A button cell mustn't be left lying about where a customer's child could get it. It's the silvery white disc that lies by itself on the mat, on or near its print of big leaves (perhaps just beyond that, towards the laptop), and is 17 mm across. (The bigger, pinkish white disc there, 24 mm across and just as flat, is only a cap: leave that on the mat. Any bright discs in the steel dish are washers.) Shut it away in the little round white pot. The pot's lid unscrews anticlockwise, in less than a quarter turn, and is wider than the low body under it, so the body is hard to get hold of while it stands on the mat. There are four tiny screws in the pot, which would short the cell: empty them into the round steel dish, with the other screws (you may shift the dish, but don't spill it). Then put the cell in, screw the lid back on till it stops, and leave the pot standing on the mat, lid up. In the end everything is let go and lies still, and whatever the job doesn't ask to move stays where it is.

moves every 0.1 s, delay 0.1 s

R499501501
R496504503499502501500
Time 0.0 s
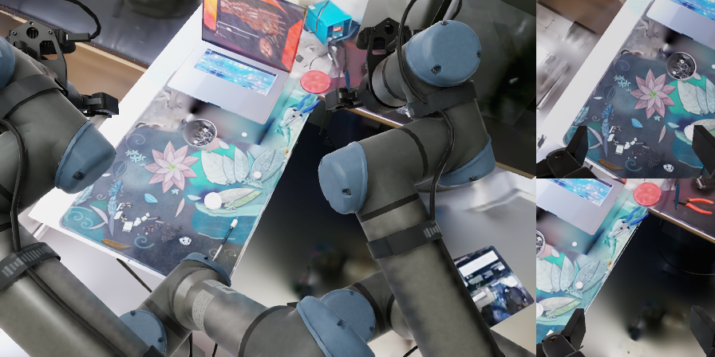C561 R552645375493588548599501513088 L424642361493587548599501512087

R490508506498504503500
R484514510497506504500
R479518513496507505500
R474523514495508506500
R470527515494510507500
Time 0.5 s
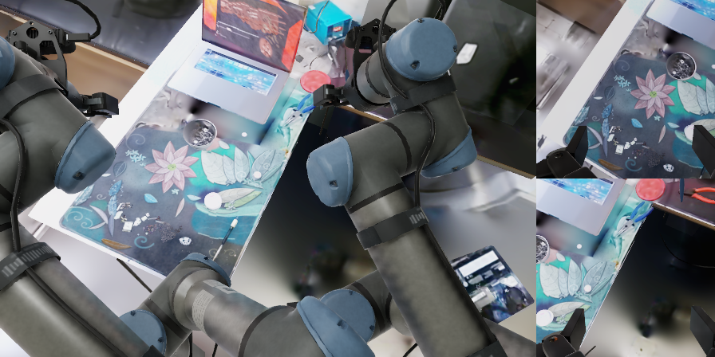C561 R545651379492589544600507504088 L424642361493587548599501512087

R466531515493512508500
R462535515492514508500
R459538514491515508500
R456542512491516507500
R455545510491517507500
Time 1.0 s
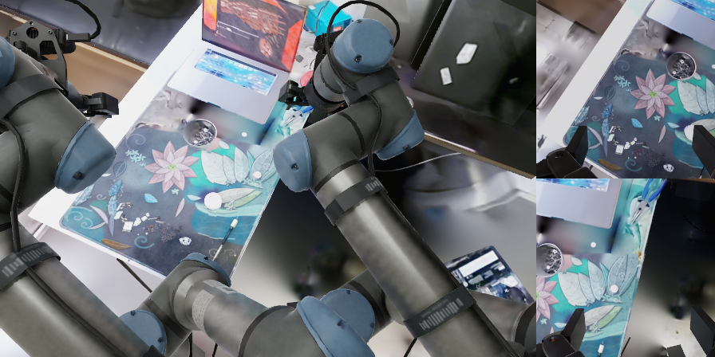C561 R527667385489593534596518480088 L424642361493587548599501512087

R454547506490518507500
R454549503490519507500
R454550500490519505500
R455552496490520504500
R456552493490520503500
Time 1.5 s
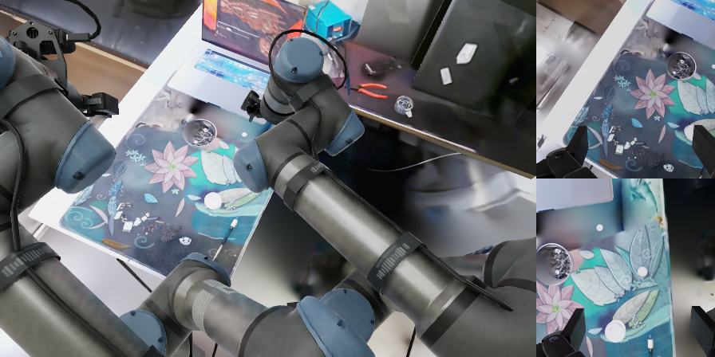C561 R507690387489597523584521450088 L424642361493587548599501512087

R458552489490520503500
R461551487490519502500
R465550485491519501500
R468548483492519500500
R471546481493518499500
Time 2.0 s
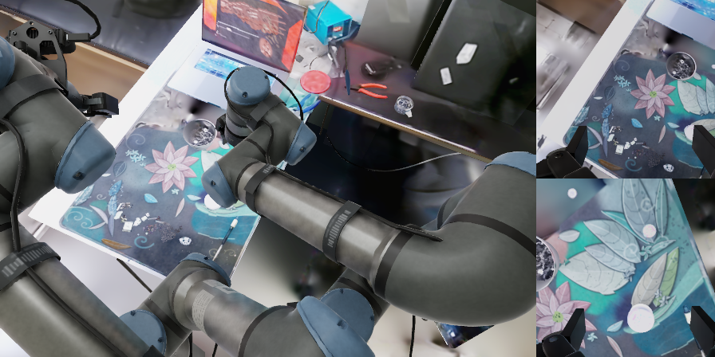C561 R489712381492599512564514424088 L424642361493587548599501512087

R474543481493517499500
R478539481494516499500
R481535482495514499500
R485531483495512498500
R488526485496510498500
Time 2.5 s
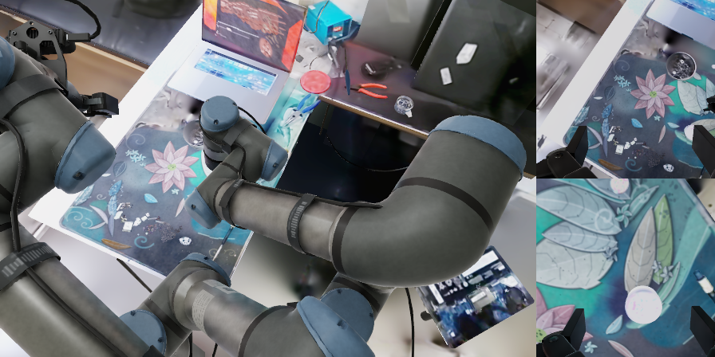C561 R480730372496600504543505410088 L424642361493587548599501512087

R491521487497509498500
R493515490498507499500
R496509494499504499500
R498504497
hold
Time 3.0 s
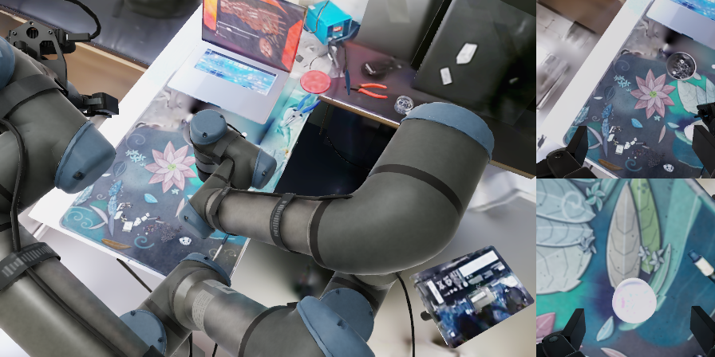C561 R477736368498600501535502406088 L424642361493587548599501512087

hold
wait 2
R499506500
R498512500
R497517500
R497517499
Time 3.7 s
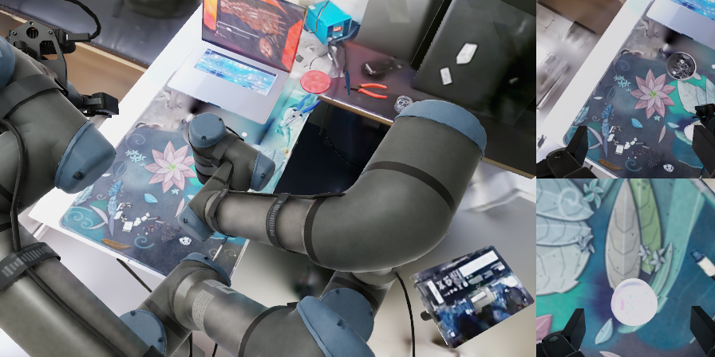C561 R476739368498600501535502406088 L424642361493587548599501512087

R497516499
R497516499
R497516500
R498510500500500500460
R499504500500500500460
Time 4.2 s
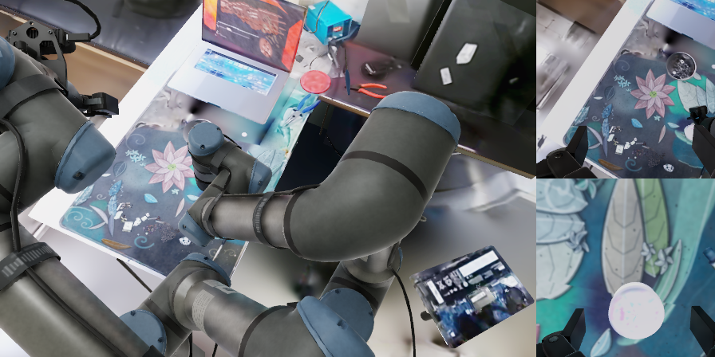C561 R475746368498600501535502406087 L424642361493587548599501512087

R500500500500500500460
R500500500500500500460
R500500500500500500460
R500499500500500500460
R500499500500500500460
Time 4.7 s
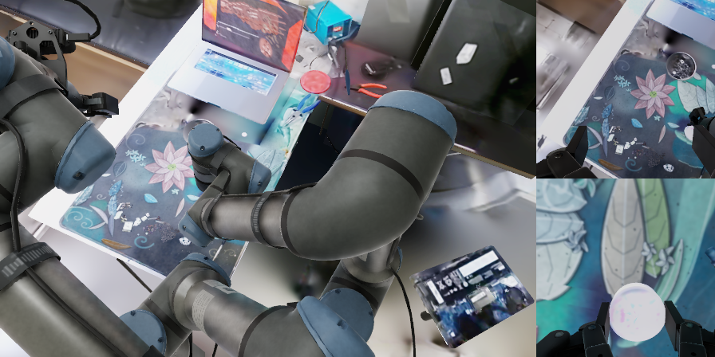C561 R475746368498600501535502406048 L424642361493587548599501512087

R500499500500500500460
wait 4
R489484504499500502490
R478468508498500504490
R471464511496500510490
R473474510495500514490
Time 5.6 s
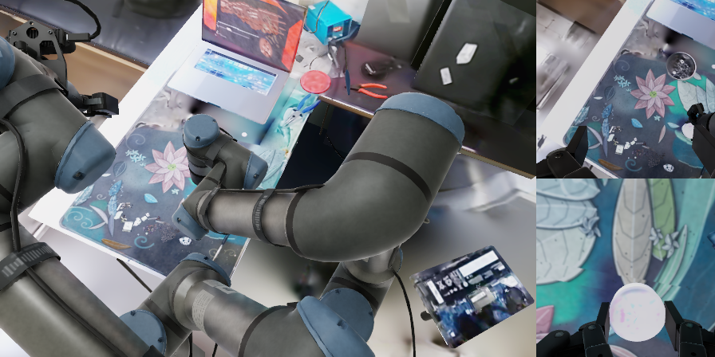C561 R469738370494600499535501406048 L424642361493587548599501512087

R468477513494500516490
R461474515494500514490
R456470518495500513490
R456471517495500513490
R456470518495499513490
